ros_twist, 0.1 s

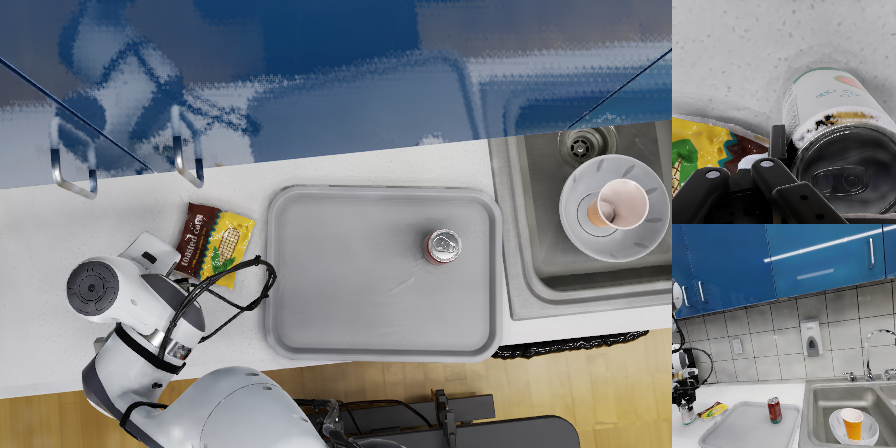R 469 365 83, -1 0 -100, -3 100 0, 58. Camera 421 71 1372, 10 -1 -99, -11 -99 0

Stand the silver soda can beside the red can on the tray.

twist: {linear: {x: 0.003, y: -0.002, z: 0.087}, angular: {x: -0.01, y: -0.02, z: 0.00}}
gripper: {position: 0.018}
